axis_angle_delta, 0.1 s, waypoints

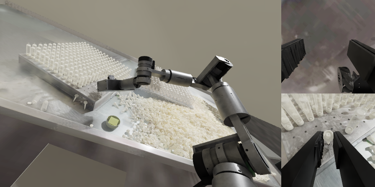R 795 -382 90, 74 -5 -68, -8 -100 -1, 17. L 448 444 -427, 31 0 -95, -3 -100 -1, 72. Base. Head -46 41. Camera 322 -22 478, 50 -72 -49, -59 -69 41

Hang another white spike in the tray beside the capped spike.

right position: 0.0 0.0 -0.8; rotation: -0.07 0.50 0.87 0.2; gripper: 1.1
left position: 0.0 0.0 0.0; rotation: 0.65 0.52 0.55 0.1
base: 0.0 0.0 0.0
head: 0.1 0.0
